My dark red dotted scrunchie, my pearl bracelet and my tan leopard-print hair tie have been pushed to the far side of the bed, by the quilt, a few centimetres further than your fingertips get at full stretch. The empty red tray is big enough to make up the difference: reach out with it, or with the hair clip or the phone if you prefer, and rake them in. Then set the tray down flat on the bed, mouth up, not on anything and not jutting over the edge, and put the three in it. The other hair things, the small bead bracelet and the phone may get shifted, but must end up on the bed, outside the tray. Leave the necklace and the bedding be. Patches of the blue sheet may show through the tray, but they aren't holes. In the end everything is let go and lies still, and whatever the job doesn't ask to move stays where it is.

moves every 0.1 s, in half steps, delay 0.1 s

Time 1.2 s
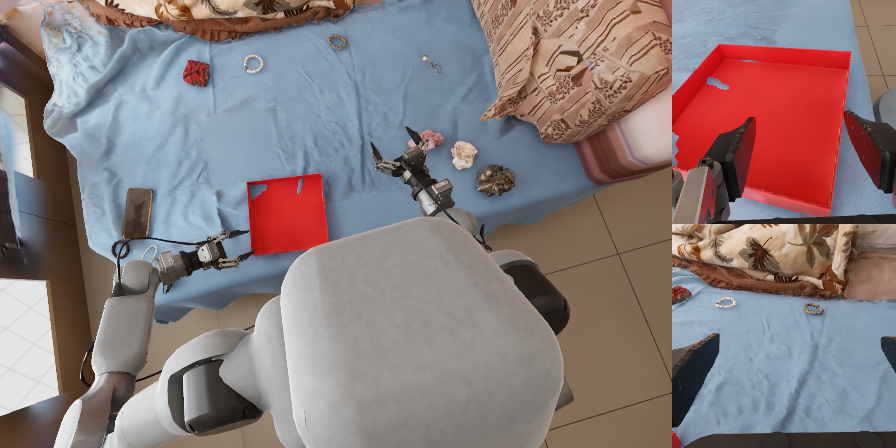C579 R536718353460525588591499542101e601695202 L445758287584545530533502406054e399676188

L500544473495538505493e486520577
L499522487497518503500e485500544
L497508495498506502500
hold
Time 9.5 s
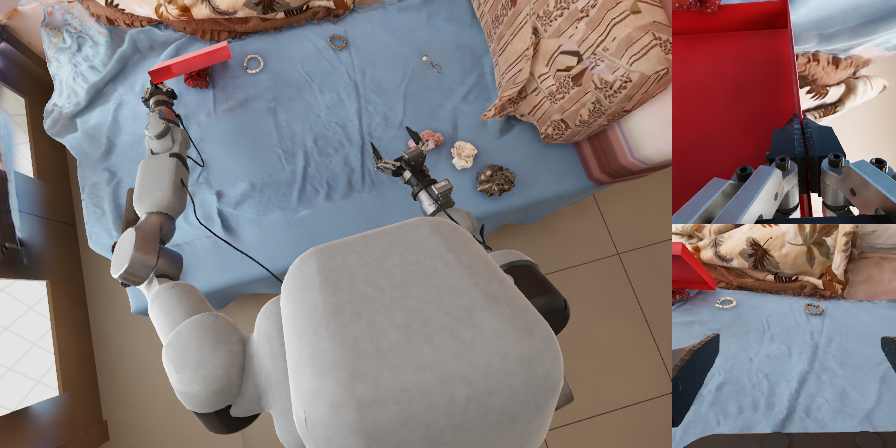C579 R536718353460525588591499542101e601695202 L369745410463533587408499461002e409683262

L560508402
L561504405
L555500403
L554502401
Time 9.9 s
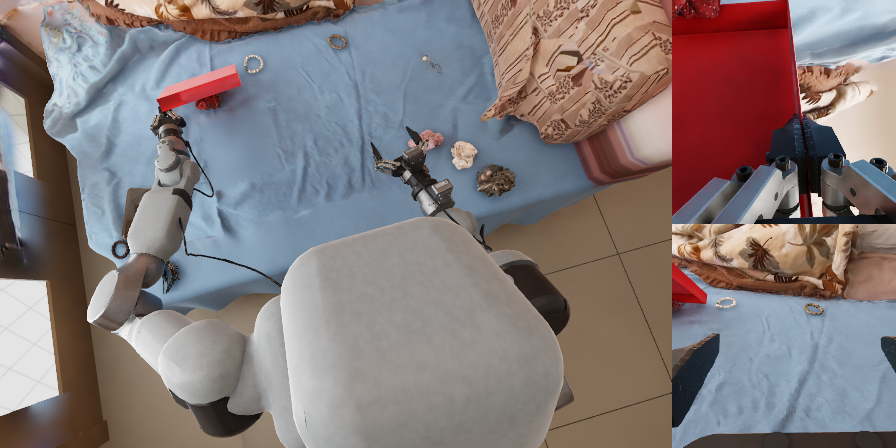C579 R536718353460525588591499542101e601695202 L378746387463533587408499461002e399685238

L554504401
L545504422
L535502440
L517484477
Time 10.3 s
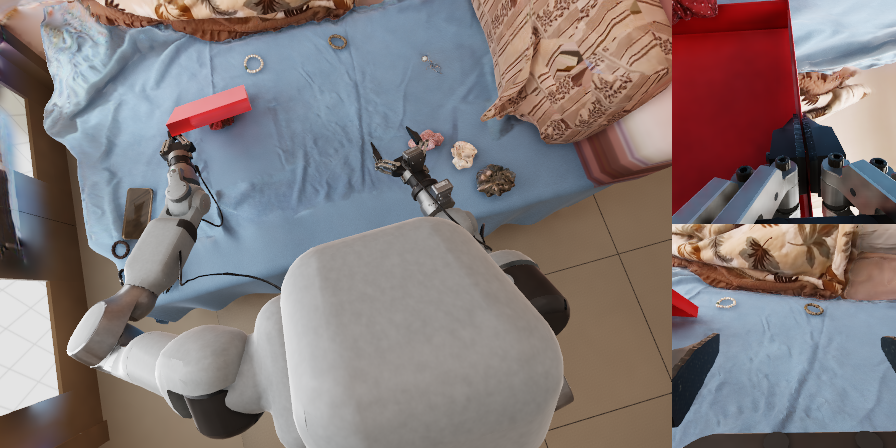C579 R536718353460525588591499542101e601695202 L385747371464533587408499462002e395682226

L503470505
L496448536
L497434554
L523450583500502500499
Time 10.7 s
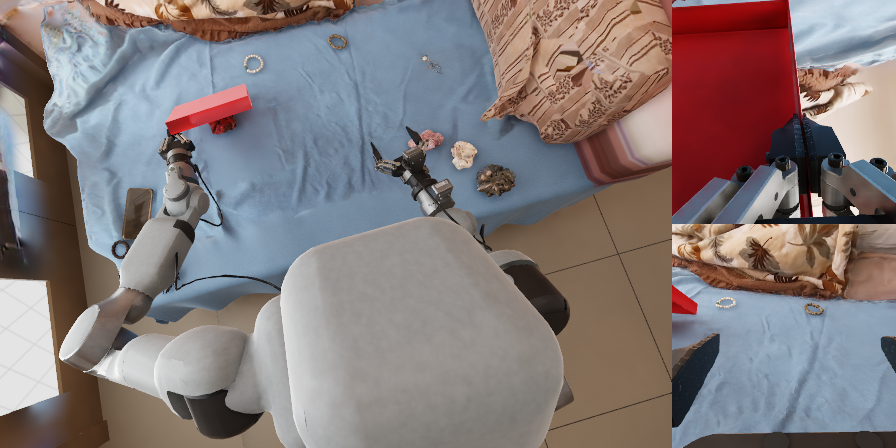C579 R536718353460525588591499542101e601695202 L385741374464534587408499462002e394681227

L547472604
L565494618500504498499
L565502620498504498499
L564506622
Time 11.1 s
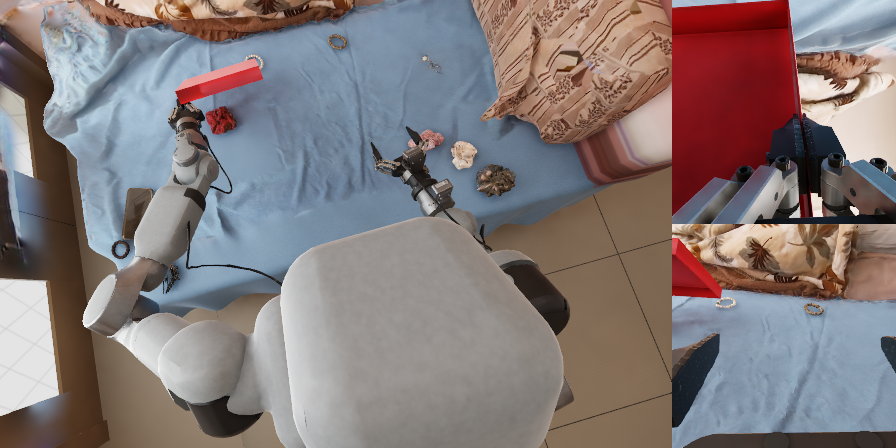C579 R536718353460525588591499542101e601695202 L395737395466535587407499464002e401685243

L564504622498504500499
L564508622
L558508621496504501499
L547506596
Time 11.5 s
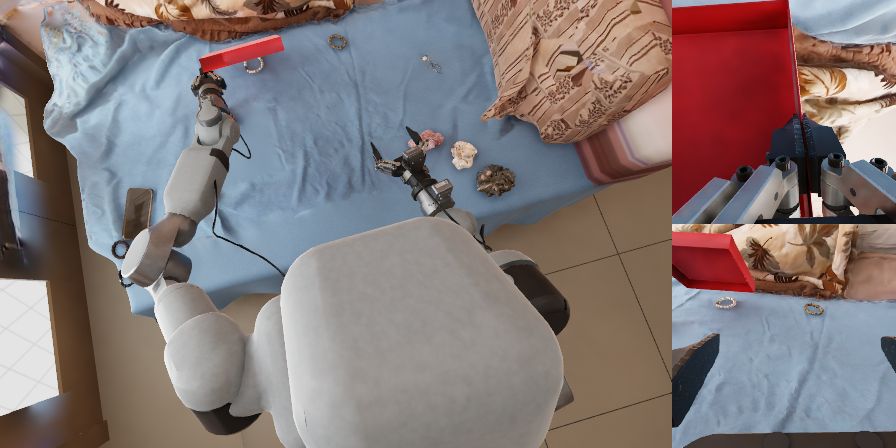C579 R536718353460525588591499542101e601695202 L411738423470536588405500468002e417686267

L530502570
L506506532
L498504508
L496504499
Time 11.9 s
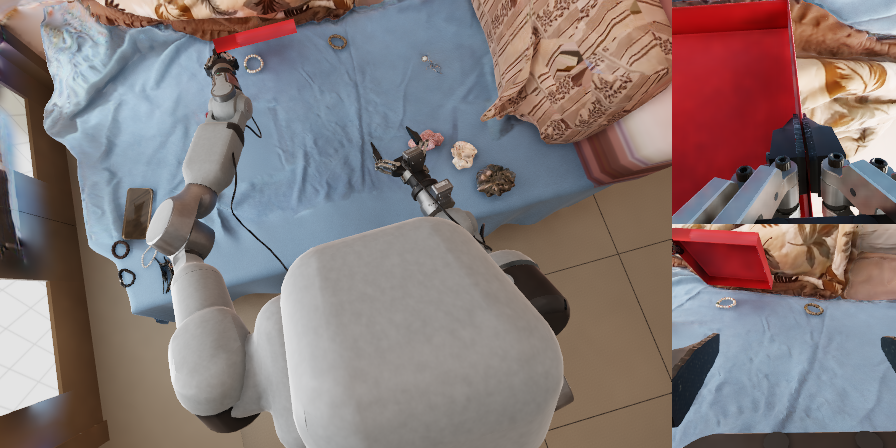C579 R536718353460525588591499542101e601695202 L416738431470537588405499468002e426683278

hold
hold
hold
hold
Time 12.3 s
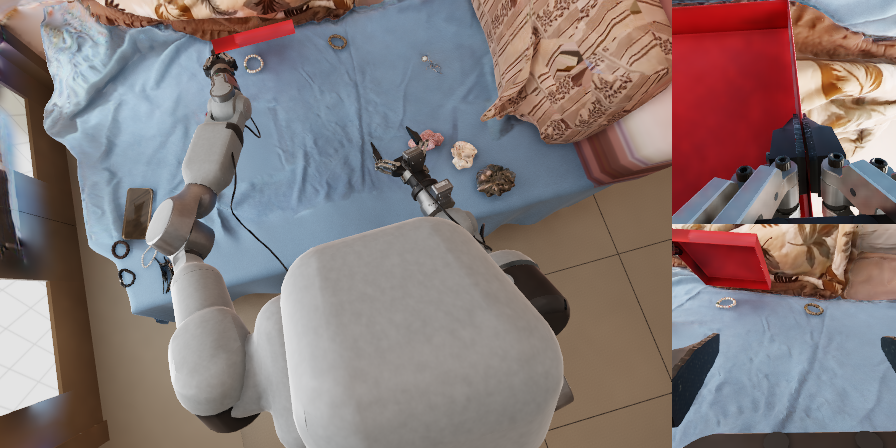C579 R536718353460525588591499542101e602695202 L415739431469537588405499468002e426683279

R494502507505496487500 L504512501
R487506512512494472500 L506522501
R475510521520488453492 L506542499
R466514527525484438492e555512577 L507556497
R462512533527484432488e559512590 L512552474
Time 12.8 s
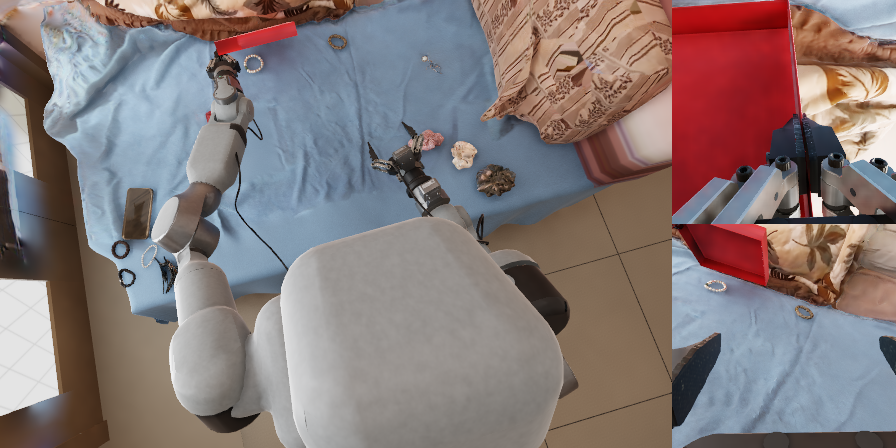C579 R534719356462526589584470545097e606697209 L416743432470536588405499468002e428684279

R459514530527482432492 L517542450
R459514530526482434489 L525522421
R460514533527482432493 L536510405
R458514532529482432490 L545506395
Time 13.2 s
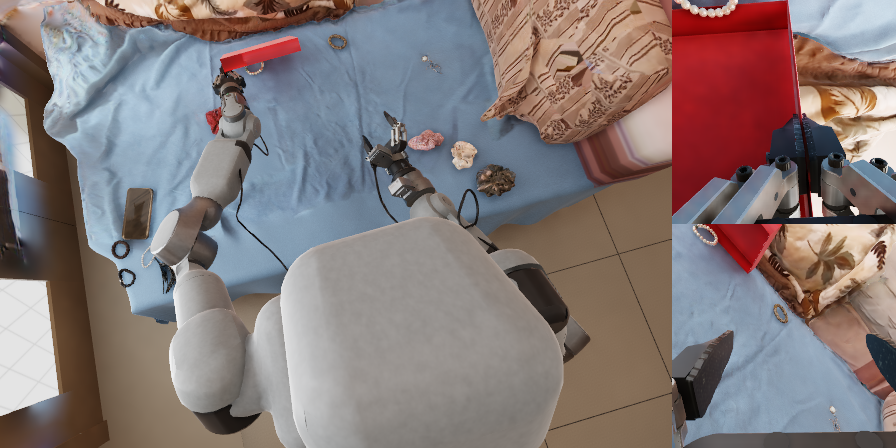C579 R527722363465527590551425542084e616699227 L419748421468536588406498466002e425689271

R461514531529482432493e508510586 L551506396e444516417
R461518529525482432490e498510579 L549506396e451512420
R463516531525482432493 L549506396
R462514535523480431490 L547506395
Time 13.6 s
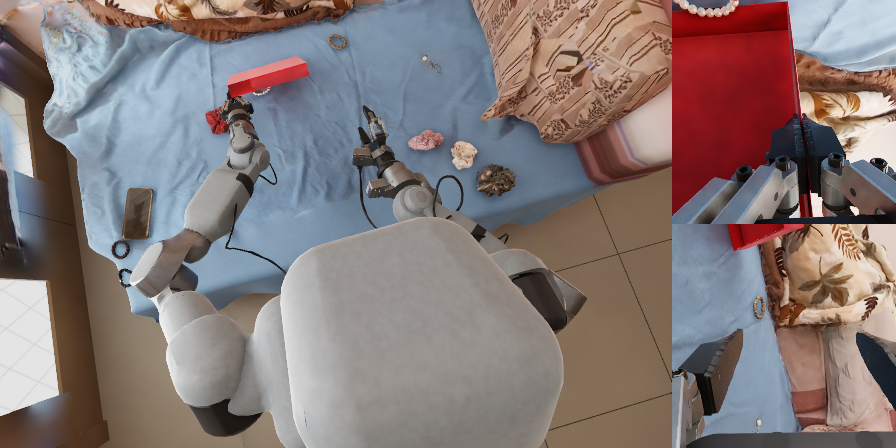C579 R520725369467526591502404528074e618700245 L425749401468536588406498467002e414692255

R462516533521480431493e484506576 L545506395
R462510533521480431490e471514561 L535504413
R463516531519480430493 L528504434
R464512533519480430490 L521488476500504498499
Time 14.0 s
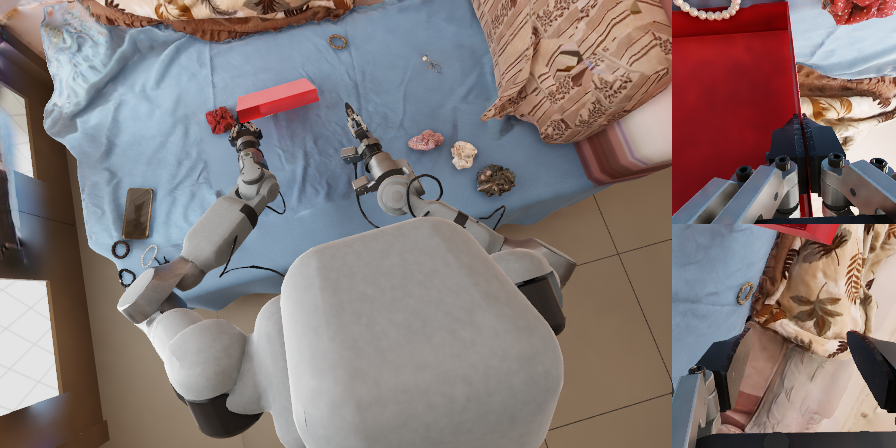C579 R512729376469529590445417508061e615701263 L433749382469537588405499468002e409694243

R464514533519480430493e469502571 L519474508
R462514533519480430490e462502565 L521446537502506500499
R462516533519480430493 L523424554504508501499
R464512533519480428490 L522428550504506499499
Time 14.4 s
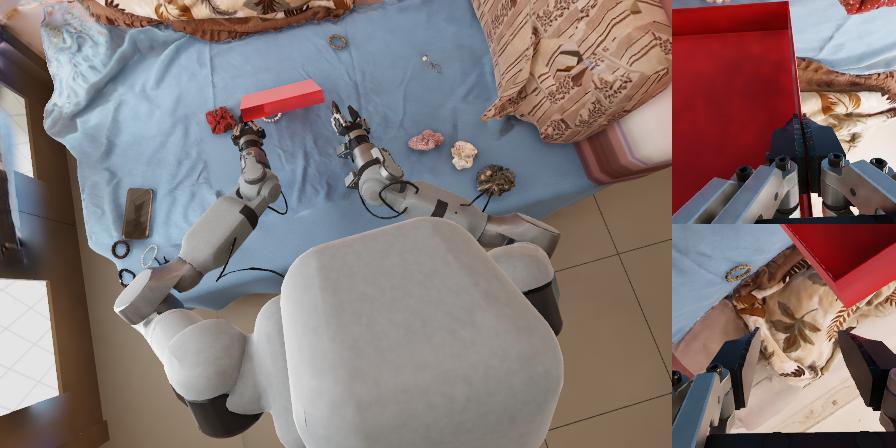C579 R506732382471532590414450490052e609701276 L436743385473537589404498471002e408693243

R464514533519480428493 L515446536
R470510526516484446493 L509474516
R479508520510490461500 L503488507
R490506510504496480500
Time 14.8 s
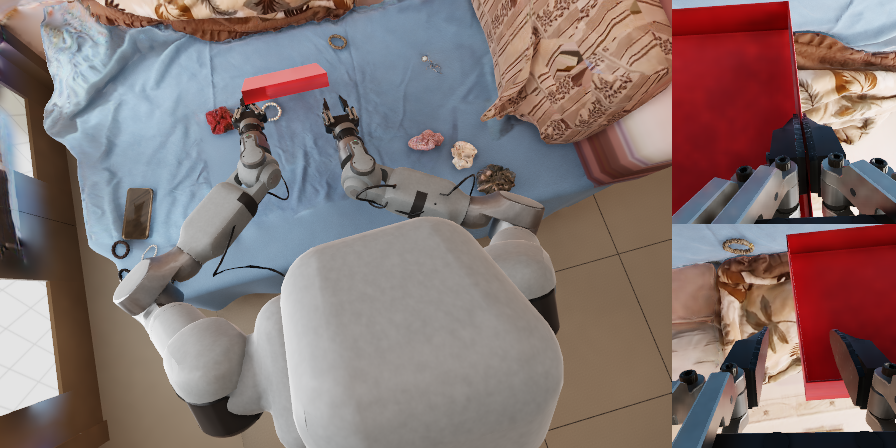C579 R500734387475533591403493476042e603699287 L439735391475536590404499473002e409691248

R495500505501498494500
hold
R500500500
hold
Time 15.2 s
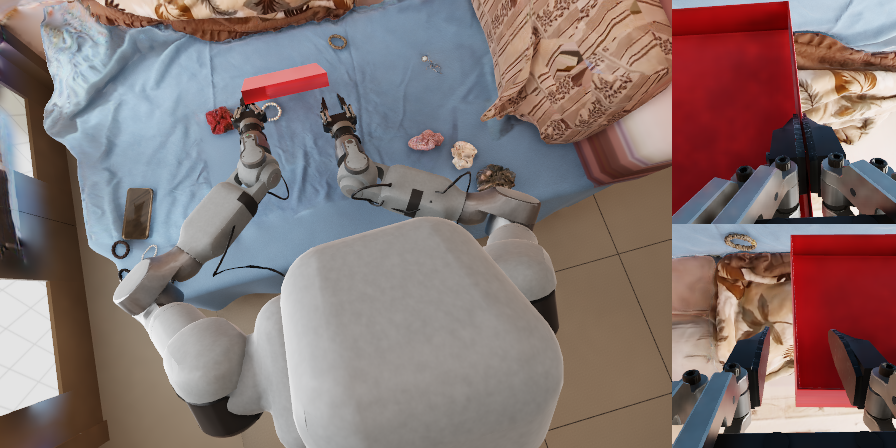C579 R499735388475534591403499474041e601699290 L439735391474536590404499473002e409691248

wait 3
R497500516
R491498531
R486494556498502500490
R481492570496502499490
R486492567498502500487
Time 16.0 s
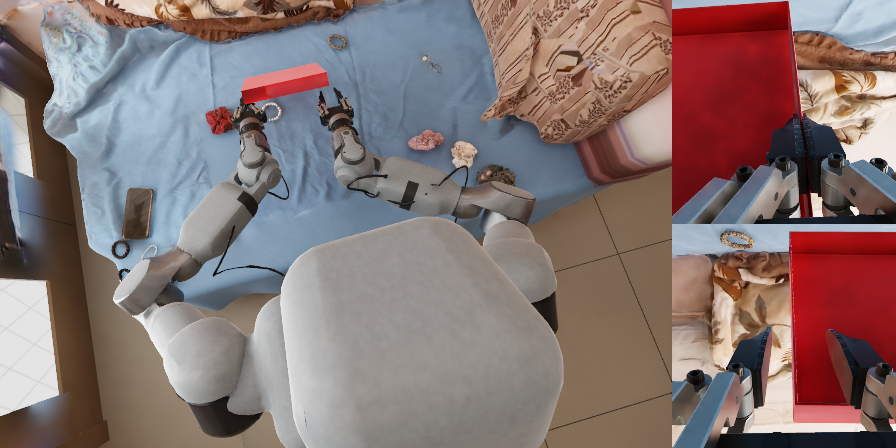C579 R497735395475535590403500474036e598698293 L439734391474536590404499473002e409691248

R491496553500500500492
R495500536500500500492
R497498524500502500495
R498498512500502500475
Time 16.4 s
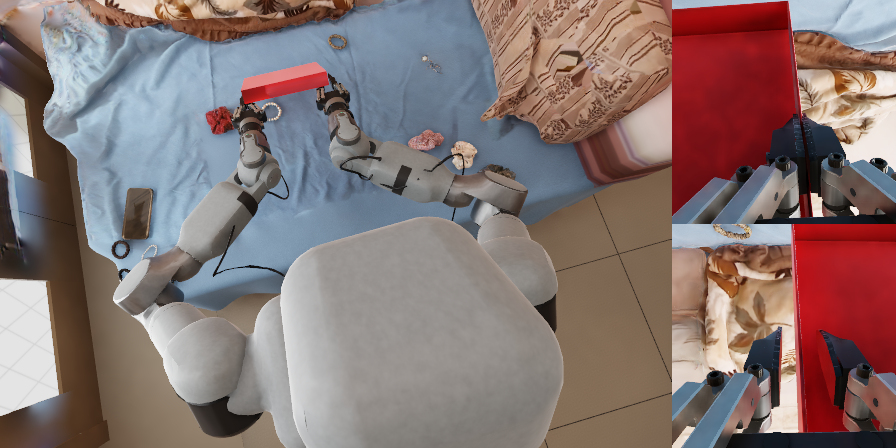C579 R495734404476535590403500474024e593697297 L439734391474536590404500473002e409691248

R499498506500500500477 L500504498
R499498504500500500486 L500504498
hold
hold
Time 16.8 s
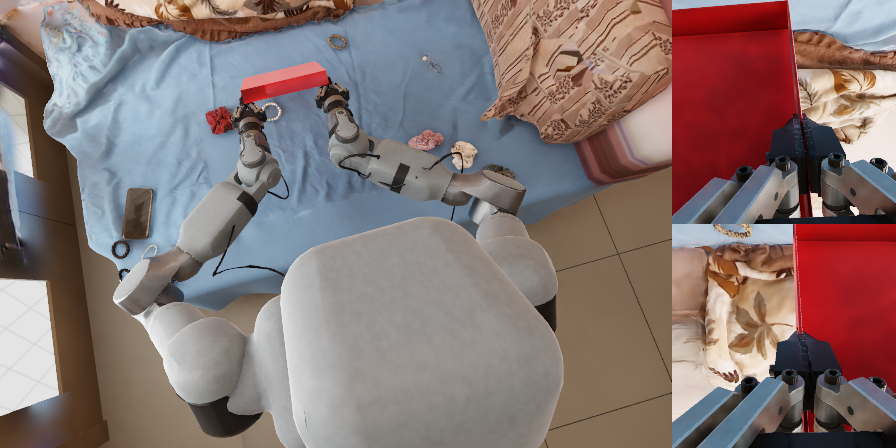C579 R495734405476536590403500474002e592697298 L439734391474536590404500472002e409691248

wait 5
L502502500500502500537
L502500500500502500537
L498500498500500502529
L496500499500500502510
hold
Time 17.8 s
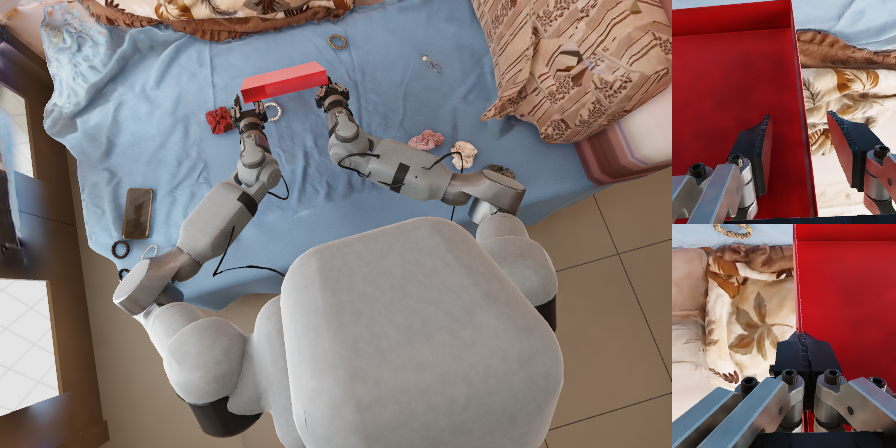C579 R495734406476536590403500474002e592697298 L439734391475535590404499473037e408691248

hold
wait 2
L505500478
L511500459
R510496521 L519506430
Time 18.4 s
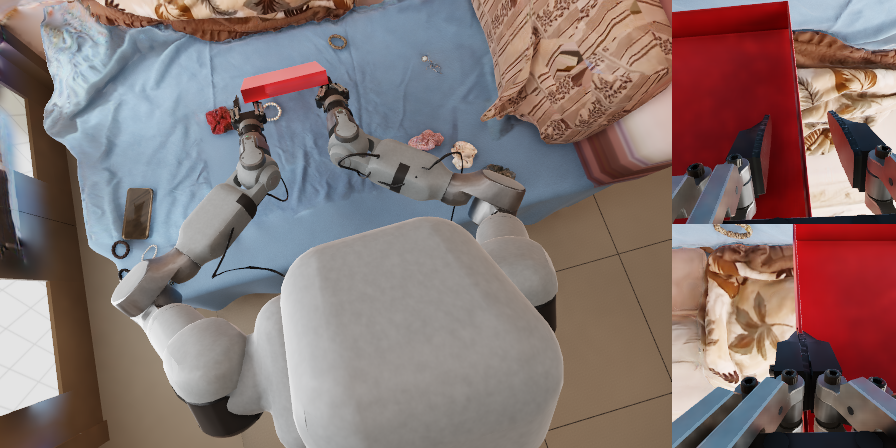C579 R495734405476536590403500474002e592697298 L439734389475535590404499473037e407691246

R521494543 L524508415498500498500
R545490587 L490534441481504494516
R560490613 L456552478467508493516
R574490626 L406556517458508493530
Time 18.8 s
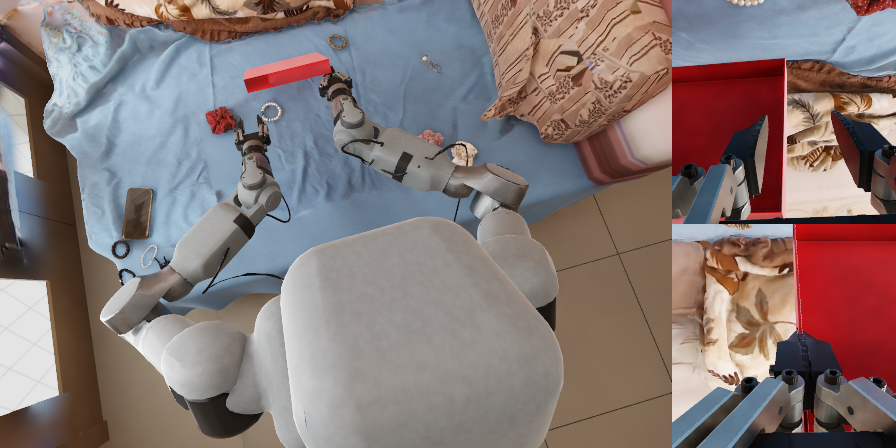C579 R499732419474536590404499473002e592693302 L438742375479548585403499477049e402688240

R576494622 L393566535453510492522
R581506617 L376566543452508494533
R589512613 L374570543450506494523
R597520611 L396556537460504496524
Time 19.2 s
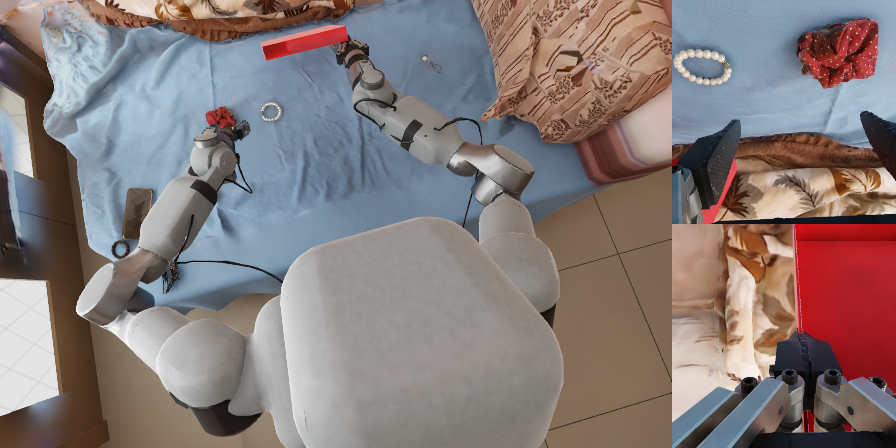C579 R510732439474535590404499472002e592688309 L422756380490574566401499486081e398680247

R600524607500504500499 L418542530470502498513
R582522585 L456524515484500499508e499458553
R565518561 L478506508e490462527
R533510529 L490500500
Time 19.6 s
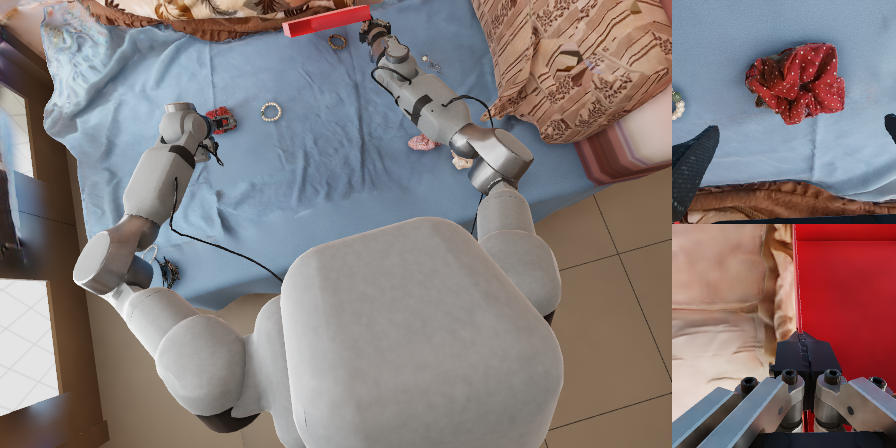C579 R526735457475535590404499473002e589683314 L410764384494585552401500488099e400674260

R516506512 L494500499
R502504500
hold
hold
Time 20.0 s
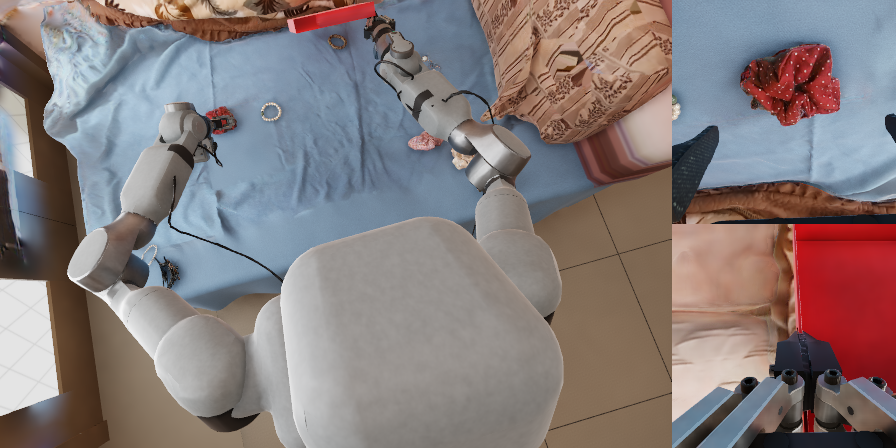C579 R528736460475535590403499474002e587682315 L409764384493585552401499488099e399672261

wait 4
R502510500 L501516506500494500500
R502522500 L503530513500486500500
R502542498 L509554524500482500500
R502556498 L508570530500480500500e552518554
R509554477 L498572530498486500500e551508558
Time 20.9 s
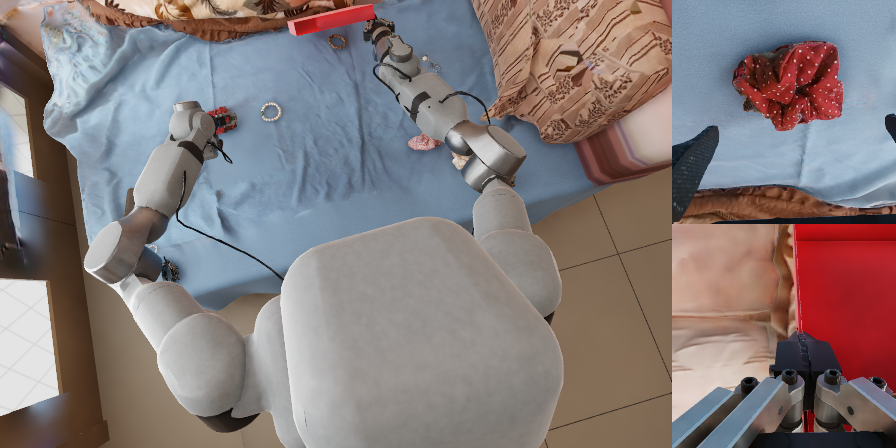C579 R528740460475534591403499474002e586683315 L410770388487584552402499478099e404675266

R517544457 L486562530
R524526427 L482544525
R524516405 L487534514
R521514392 L492522509
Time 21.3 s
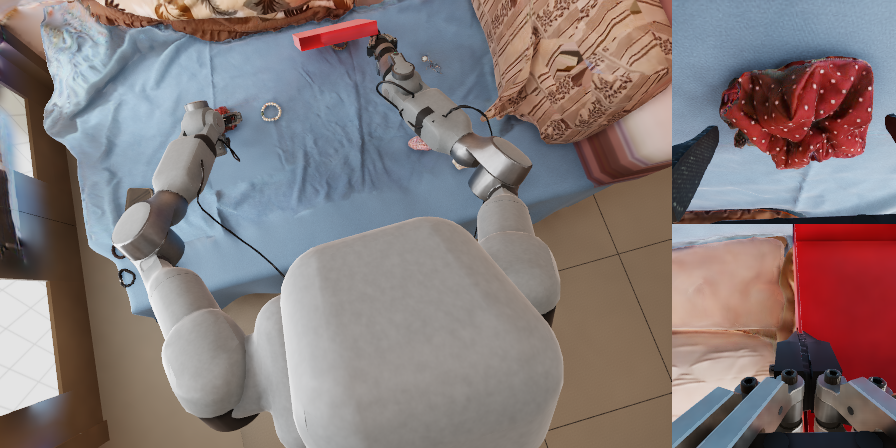C579 R532746451476534591403500475002e592686309 L409781394485585551403499474099e413677275

R513512390 L496512507
R513508390 L499506504500500500460
R516506393 L502502502500500500460
R518506394 L504500501500502500460e497488505
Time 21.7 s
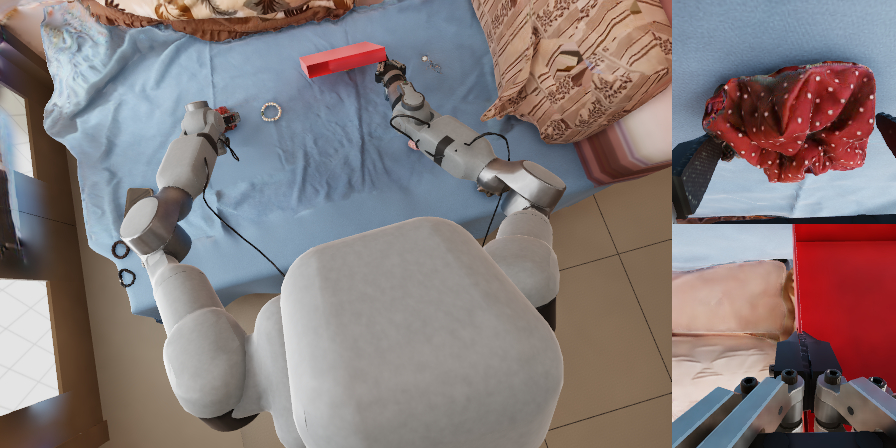C579 R538748430476535591403500475002e609688297 L407784395485585551404498474084e416677277

R518506394 L506502499500502500460e496488507
R514508413 L502500500500502500460
R508506434 L502500498500500500460
R503504466 L505484497
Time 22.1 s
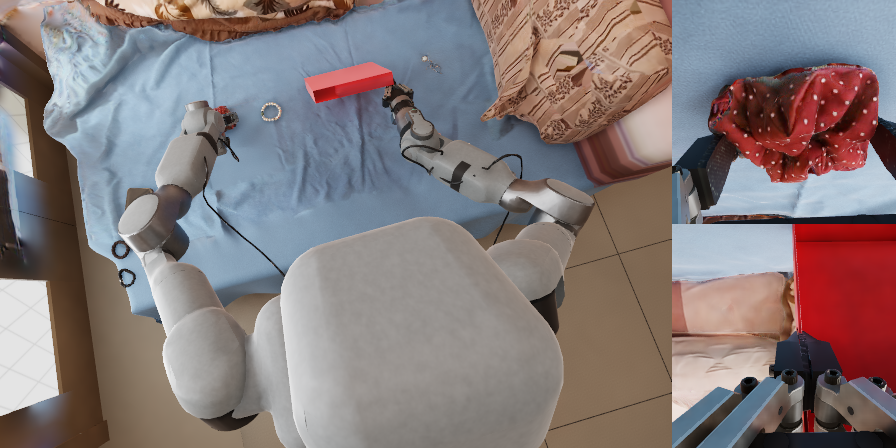C579 R542748412476535591403499474002e620686288 L408783395485585551403498474076e415675277

R501502486 L504470493
R501502496 L506440491
R502502498 L508416491
R502502498 L513424497
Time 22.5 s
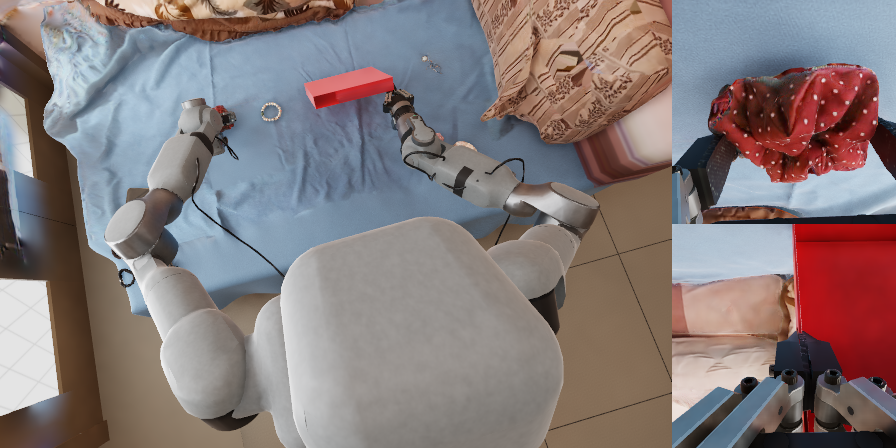C579 R542749410475535590403499474002e622686286 L407776392484585550404497473076e410673274

R502502498 L515444499e467462493
R502502500 L513476497e481470502
L502490498
hold
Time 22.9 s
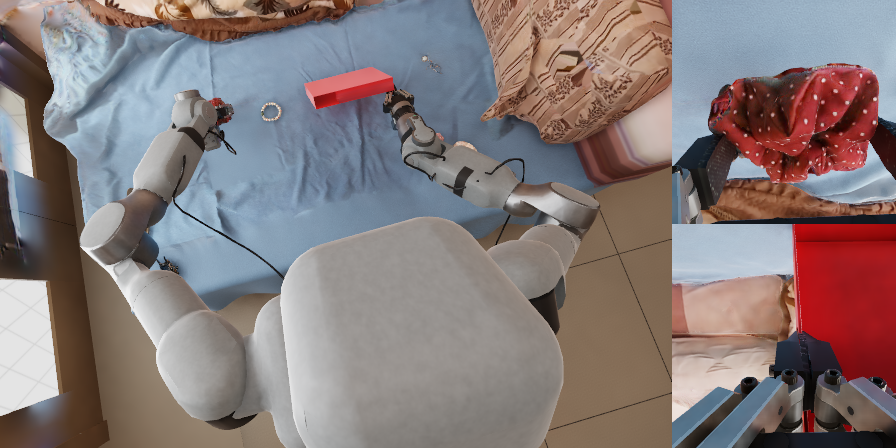C579 R542749409475535590403499474002e622686286 L409766392485585551404499474076e404668272

L500504498
L500504498
hold
hold
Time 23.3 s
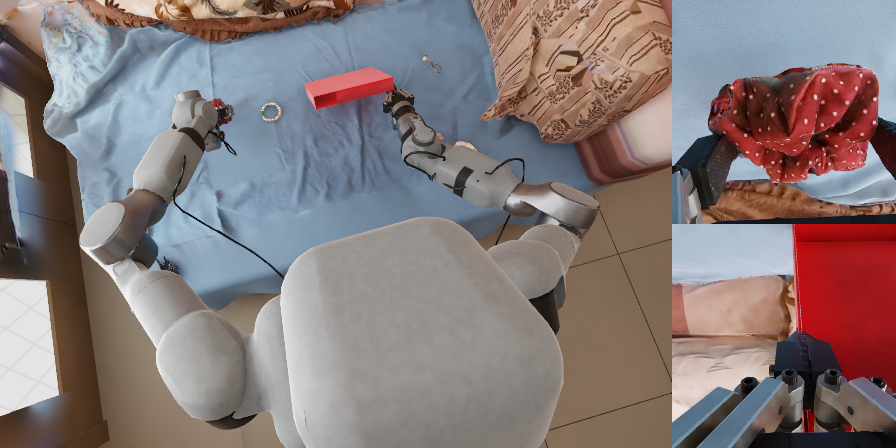C579 R542749409475535590403499474002e622686286 L409767392485585551403498474076e404668272

hold
hold
R498482508
R497464514
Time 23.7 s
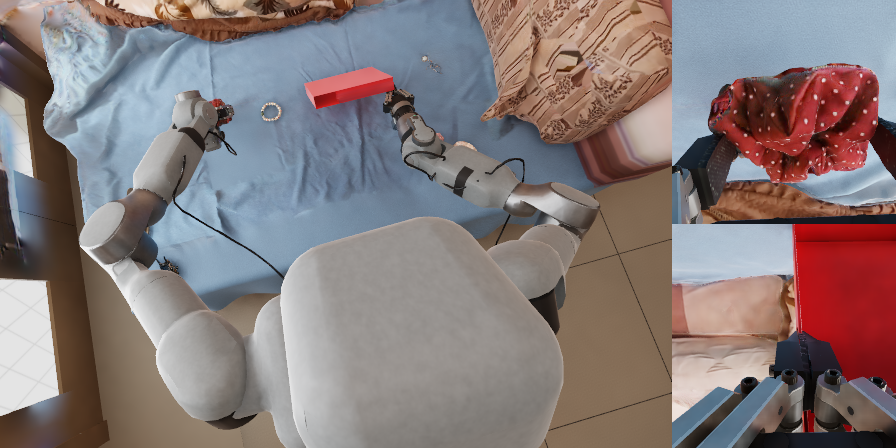C579 R542748410475536590403499474002e622685287 L409767392485585551403498474076e404667272

R491432523502500502499
R484410529501500506499
R468426497488504530499 Le496484507
R455452462475506550499 Le496480509
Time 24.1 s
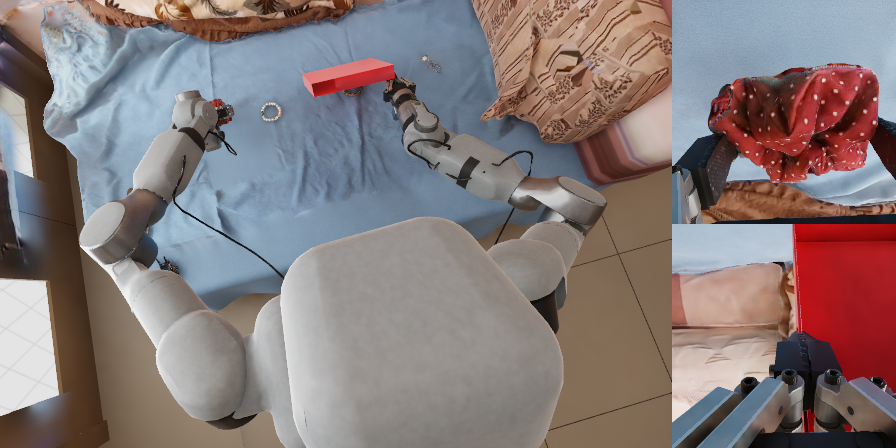C579 R540736413474538589403489477002e624683287 L409767392485585551404499473076e404667272

R442480426466506564499 L496498499
R441490414460506571499
R441492410460506573499
R445492413460508571499
